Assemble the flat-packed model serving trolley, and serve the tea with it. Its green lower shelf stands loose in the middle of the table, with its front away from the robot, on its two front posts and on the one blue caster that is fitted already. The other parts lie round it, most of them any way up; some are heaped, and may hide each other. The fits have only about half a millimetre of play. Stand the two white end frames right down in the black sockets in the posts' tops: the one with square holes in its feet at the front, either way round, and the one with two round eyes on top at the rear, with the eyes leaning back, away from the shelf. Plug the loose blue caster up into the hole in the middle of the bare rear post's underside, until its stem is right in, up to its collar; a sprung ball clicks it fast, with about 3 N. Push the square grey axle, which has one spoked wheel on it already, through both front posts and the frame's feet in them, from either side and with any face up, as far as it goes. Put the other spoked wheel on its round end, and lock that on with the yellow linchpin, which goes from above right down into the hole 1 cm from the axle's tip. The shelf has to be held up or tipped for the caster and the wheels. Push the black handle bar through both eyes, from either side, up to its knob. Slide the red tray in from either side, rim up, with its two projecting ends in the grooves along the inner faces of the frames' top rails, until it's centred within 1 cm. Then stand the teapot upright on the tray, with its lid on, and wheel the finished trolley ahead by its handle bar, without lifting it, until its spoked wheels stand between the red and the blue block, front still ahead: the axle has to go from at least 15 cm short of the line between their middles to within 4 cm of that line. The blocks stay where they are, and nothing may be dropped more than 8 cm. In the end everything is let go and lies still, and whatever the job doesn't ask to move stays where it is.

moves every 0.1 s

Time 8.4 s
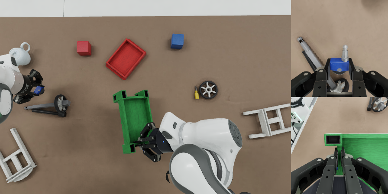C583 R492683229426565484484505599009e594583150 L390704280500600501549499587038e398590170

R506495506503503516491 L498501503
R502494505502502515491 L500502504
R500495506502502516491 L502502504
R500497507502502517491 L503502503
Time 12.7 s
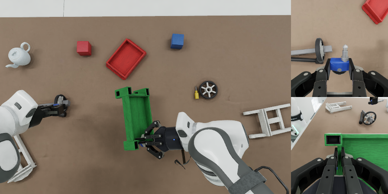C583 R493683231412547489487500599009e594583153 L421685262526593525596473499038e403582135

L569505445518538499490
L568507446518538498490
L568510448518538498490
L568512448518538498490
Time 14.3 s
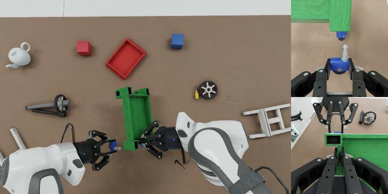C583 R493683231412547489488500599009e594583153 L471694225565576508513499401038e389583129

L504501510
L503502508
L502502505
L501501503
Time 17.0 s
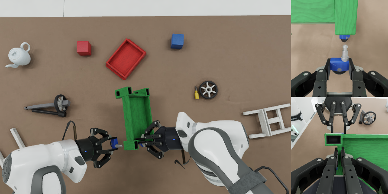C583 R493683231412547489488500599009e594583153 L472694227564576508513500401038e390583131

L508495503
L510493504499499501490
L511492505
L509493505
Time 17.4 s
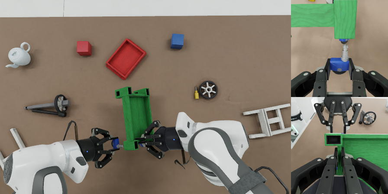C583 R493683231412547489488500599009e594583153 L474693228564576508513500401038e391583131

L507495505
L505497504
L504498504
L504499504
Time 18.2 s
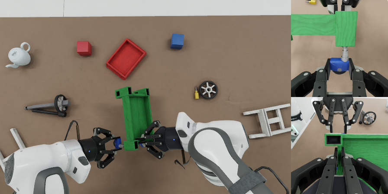C583 R493683231412547489488500599009e594583153 L476691228564576509514499401038e391583131

L502501503
L503500503
L504499503
L503500503
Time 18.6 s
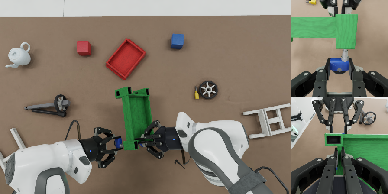C583 R492683231412547489488500599009e594583153 L477690228564576509514499401038e391583131

L502501503
L504500503
L505499503
L505499503
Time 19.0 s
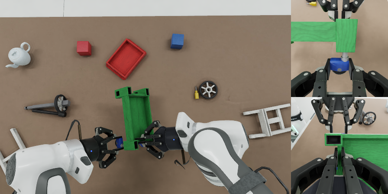C583 R492683231412547489488500599009e594583153 L478689229564576509514499401038e391583131

L506498503
L506498503
L505498503
L506497503
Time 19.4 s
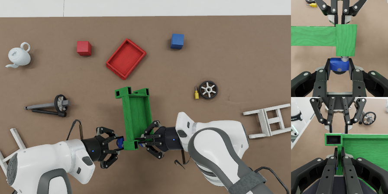C583 R492683231412547489488500599009e594583153 L479688229564577509514500401038e392583131

L508496503
L508496503
L508496503
L510495503
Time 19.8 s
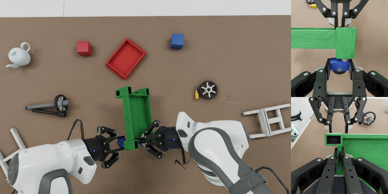C583 R493683231412547489488500599009e594583153 L480687229563577509515500401038e392583131

L511494503
L513492503
L514490503
R499501498 L515490502
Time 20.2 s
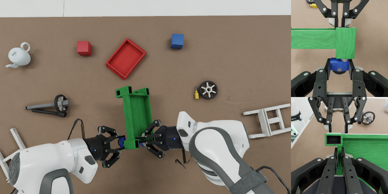C583 R493683232412547490488500599009e594583153 L481687230563578509515499401038e392583131

R498501498 L514490502
R498501497 L514490501
R498501497 L514490501
R497501496 L514490501
R497501496 L514490501
R497501496 L514490501
R497501496 L514490501
R497501496 L514490501
R499500498 L507495500
R500500500500500500491 L500500500500500500490
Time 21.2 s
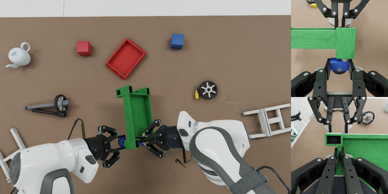C583 R493683232412547490489500599009e594583153 L481687230562578509515499401038e393583131

L500500500500500500515
L500500500500500500515
L500500500500500500515
L500500500500500500511
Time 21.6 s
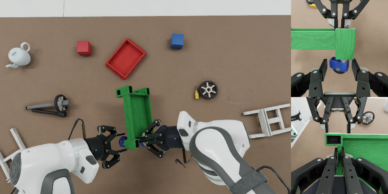C583 R493683232412547490489500599009e594583153 L481686230562578509515500401053e393583131

hold
L497501501
L498501501
hold
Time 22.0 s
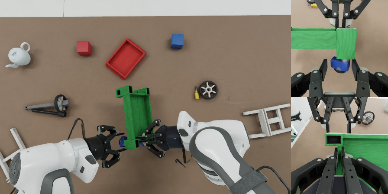C583 R493683232412547490488500599009e594583153 L481686230562578510516500401053e393583131

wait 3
L493492498
L486484497
L469475493497497501500
L455467489495492502500
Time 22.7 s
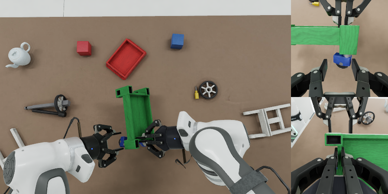C583 R493683232412547490488500599009e594583153 L478685231561579509516499401053e392583130

L437476482490482504489
L425491474485473507489
L417506467482467509490
L415514465481464510500
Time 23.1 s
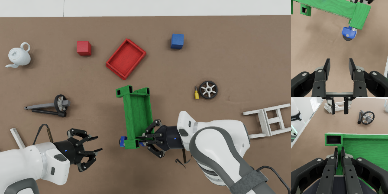C583 R493683232412547490489500599009e594583152 L456681228552585511543485411042e389586113

R499494496500499491491 L416517466481462510500
R499488493501499481491 L417517467482461510500
R497484490502498473491 L418517469482460510500
R494478489503498471491 L419516469483459511500
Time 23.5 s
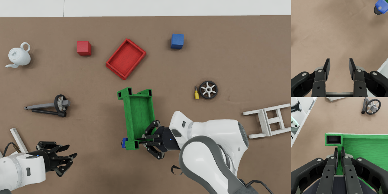C583 R494683230423563488487504599009e594583150 L430687220538592511577475441042e396590099

R494484488504498470491 L419516470483458511500
R496495489504498470491 L420516470484458511500
R497510491504498470491 L420516471485458511500
R497520492503498470491 L420516471485457511500
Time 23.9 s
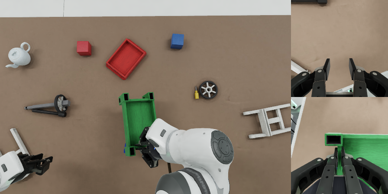C583 R494682225449585489487505599009e594582146 L405692214524597508596478484042e408593095

R495532494503498470491 L421517471486457512500
R493542495501497471491 L422517472486456512500
R491547498500497477491 L423518472487457512500
R491547500498497483491 L425520474486458512500
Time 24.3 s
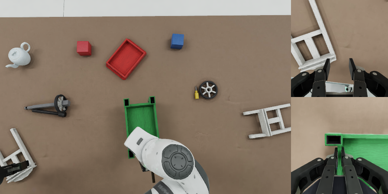C583 R493693222475596492487505599009e590583151 L381696206510599503594490532042e419592099

R493539504498498490491 L443532479489468509500e514485545
R495529506498498494491 L460542487491477506500
R496516506500498497491 L479536494494488504500
R496507506 L491525496496494502500
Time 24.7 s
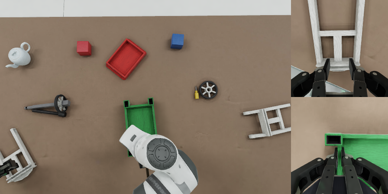C583 R493701222480597489487509599009e586586158 L368705202504600497584498554042e423589110

R497503505 L497512499498498501500
R498503504 L498504499
R498503504
R497503504
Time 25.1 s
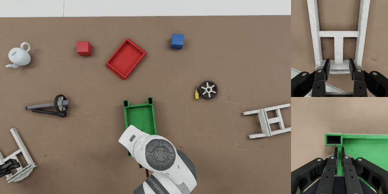C583 R492701222481598490486508599009e586586158 L368707201504600496583499556042e421588112

R498503504
R499503503
R499503502
R500503500
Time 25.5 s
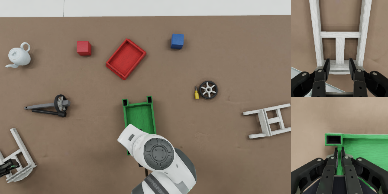C583 R492701223482598490486507599009e586586159 L367707201503600496583500556042e421588112

R500503499 L502501500
R500503498 L502501500
R500503498 L502501500
R500503498
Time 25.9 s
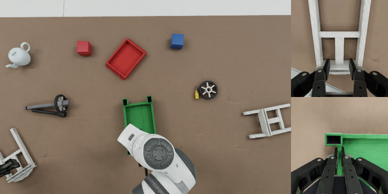C583 R492701223482598490486507599009e586586159 L368707201503600496583500555042e421588112

R500503498
R500503498
R500503498
R500503498
R500501499
R501500500
R501500501500500500520 L500509499
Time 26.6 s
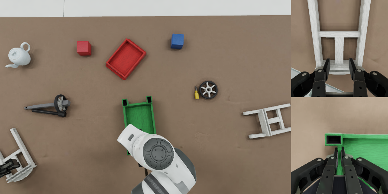C583 R492701223482598490486507599009e586586159 L368707201503600496583499555042e420588112

R501500500500500500520 L500518499499501501500
R501500500500500500520 L500525498
R501499501500500500510 L501529499
R501498501 L501526500
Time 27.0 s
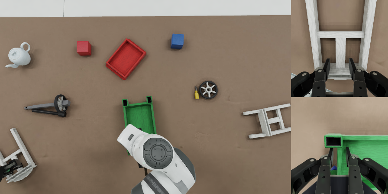C583 R492702223482598490486507599029e585586159 L368713200502600497583500555042e419587113

R501497501 L501521502
R503488502 L501514503
R506480502 L501509503
R509466502 L501506503
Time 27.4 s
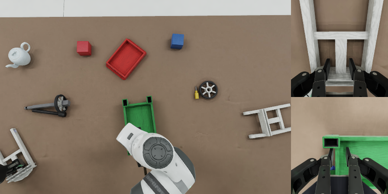C583 R491700225481598491486506599029e586586159 L368716200502600496584500555042e417586117

R513457501 L501504503
R514459498 L501504503
R513470496 L501504503
R512483493 L500503503
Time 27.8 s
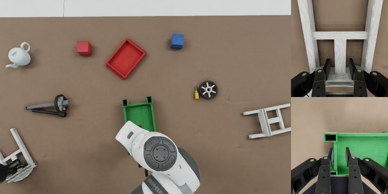C583 R492690226481598492486505599029e587585156 L368717200502600496584501554042e417586117

R510492492 L500502503499500499460
R509496493 L499501503500499499460
R509496493 L498499503500499499460
R509496493 L498499502500499499474
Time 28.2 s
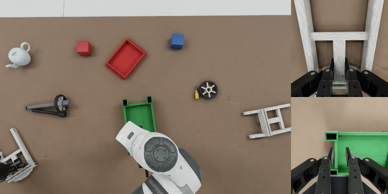C583 R493690226482598492486506599029e588585155 L368717201502600495584501554021e416585119

R508496493 L499498501500499499479
R505496494 L499499500500499499479
R503497494 L500499499500500499479
R502499495
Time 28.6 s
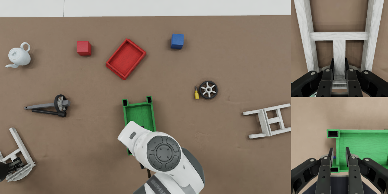C583 R494688225482598490486507599029e589584154 L368717201502600495584501555021e416585120

R501501496
R500502497 L501499499
L501499499
L501490499
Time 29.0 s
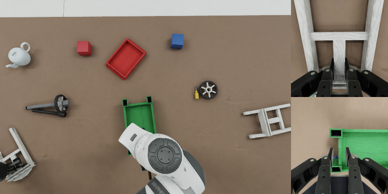C583 R495689224482598490486508599029e589584153 L368717201502600495583501555021e416585120

R498500502 L501482499
R498500503 L501481499
R498500502 L500478500
R498500502 L500477499
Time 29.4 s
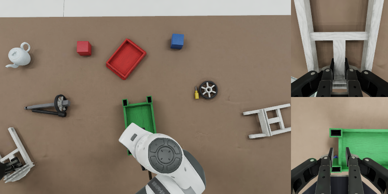C583 R495689224482598490486508599029e589584153 L368714202504600493583500555021e417585119

R498500502 L500477498503500501490
R498500502 L500479497503500501490
R498500501 L500481497503500501490
L500482497
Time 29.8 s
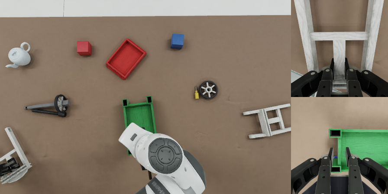C583 R495689224482598490486507599029e589584153 L368709202504600493583500555021e419586115

L500483497
L500484497
L500486497
L500489497
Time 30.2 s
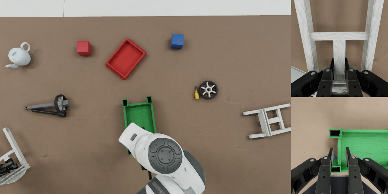C583 R495689224482598490486507599029e589584153 L368707202504600494583500555021e420587114

L500491497
L499493497
L499494497
L499494497
L500494498
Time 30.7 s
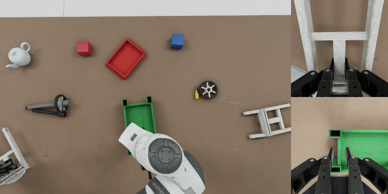C583 R495689224482598490486507599029e589584153 L368706202504600494583500556021e421588113

L500494497
L500496498
L501499498
L501502498
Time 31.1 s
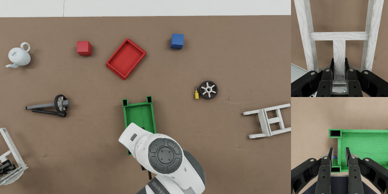C583 R495689224482598490486507599029e589584153 L368704201503600496583500555021e422589111

L502504498
L501503499
L501502500
hold
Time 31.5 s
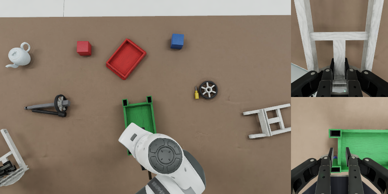C583 R495689224482598490486507599029e589584153 L368704200504600495583500555021e422589110

L500501502
L500500502
L500500502
L500500502
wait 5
R516487502 L506487504496515507490
R533474504501500500500 L513474508493530513490
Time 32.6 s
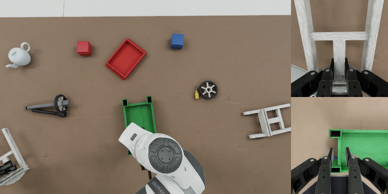C583 R495688225481598490486507599029e590584152 L369704201501600495587502549021e422589109

R557470505502500499500 L521461513490543520490
R578469503503500498500 L526451516489548523490
R591473498503501497500 L530446518488549524490
R596478493504501497500 L532445519488549525490
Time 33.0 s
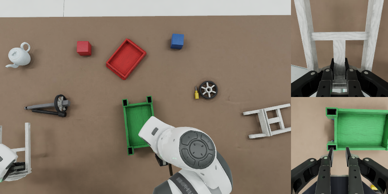C583 R511681230481598492485505599029e595582144 L378692207477597491597523503021e423592102

R596481490504501497500 L539447524488549525490
R594482489503501497500 L545448529488549526490
R592483489503501498500 L554452535488545525490
R591484490503501498500 L560456539488541524490
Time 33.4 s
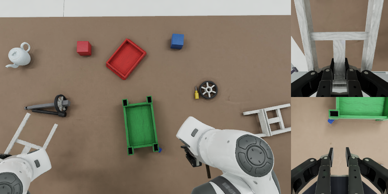C583 R536675231482598496486502599029e602581131 L393678216452588502578544455021e422594097

R591484490503501497500 L565460543489537522490
R592485490503500497500 L568466548488534521490
R569490489502500496500 L571471552488533520490e495474559
R546495487502500496500 L573475554488532519490
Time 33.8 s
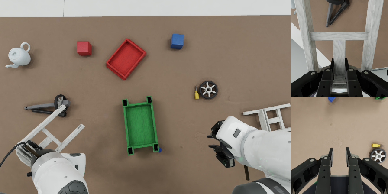C583 R555671232481598498487500599029e606583122 L411668226438577517549554432021e422593100

R525499486501500495500 L576478555488531519490
R517502487500499495500 L577480555489530519490
R516502489500499495500 L578481556490530520490
R515502489500499495500 L577482557491530520490
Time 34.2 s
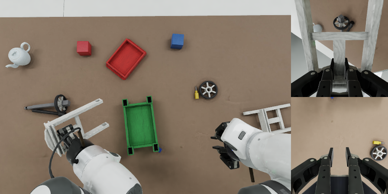C583 R559671231483598498487500599029e607583119 L436659241431562537506556417021e422587117

R513501490500500496500 L577483559492529520490
R509499492 L577484559492528519490
R506498495 L578486560492528519490
R504499498 L578487561492528517490
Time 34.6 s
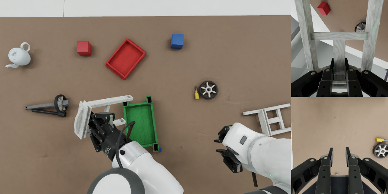C583 R561671228485599498486500599029e608584117 L459652254432544558464549421021e420585138

R502500501 L575493561492531518490
R500501502 L570500560493533520490
R499501503 L557507550496536525490
R498501502 L545507539500537529490
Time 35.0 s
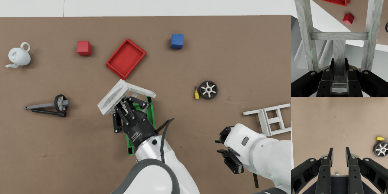C583 R562671228485599499487500599029e608584116 L481651269449532580427533440021e415588161

R498501502 L534505529504539531490
R498501502 L525503523508541533490
R498501502 L513511515509535529490
R498501502 L503520510509528525490
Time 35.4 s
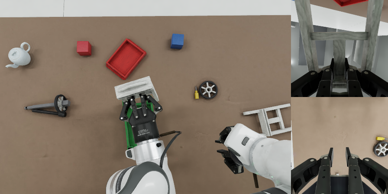C583 R562671228485599499487500599029e608584116 L492656276480518596403509478021e415587159

R498501502 L496514505507516516490
R498501502 L496507504505508508490
R498501502 L498496506503503502490
R498500503 L499490508503501500490
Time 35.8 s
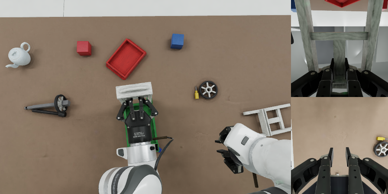C583 R562671228485599498487500599029e608584116 L491661275487513598401498488021e414587158

R498500503 L499489509503501499490
R498499503 L499489509503501499490
R499498503 L498490508
R499498502 L498492506
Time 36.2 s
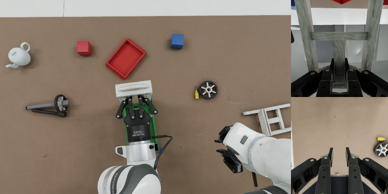C583 R562671229485599498487500599029e608584117 L491660276488511599401498488021e414587158

R499498502 L500495503
L501497501
hold
hold
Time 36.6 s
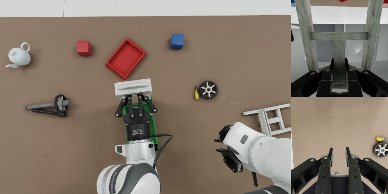C583 R561671229485599498487500599029e608584117 L491658277488511599401499488021e414586157

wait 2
L500504498
L500507498
L500507498
L499510497
L499513497498500500490
